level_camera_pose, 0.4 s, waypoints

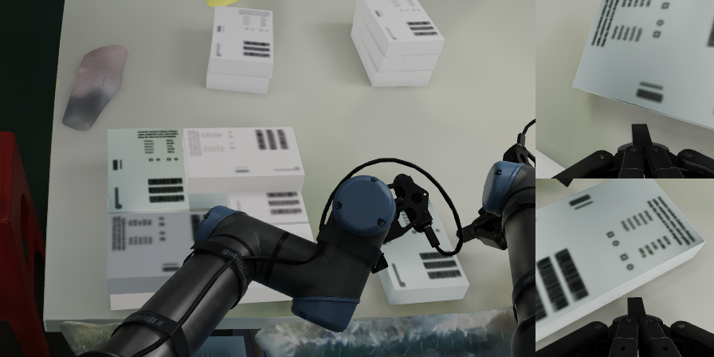R 430 879 822, -56 81 18, 31 1 95, 0. L 252 877 791, 21 81 54, 45 41 -79, 1. Camera 924, 8 69 72, 99 -11 0
R608720455444581518531501595000 L563719448521581554545541421001

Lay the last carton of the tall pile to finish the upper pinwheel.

R606722455444581518531501595000 L565722448521581555545541421000
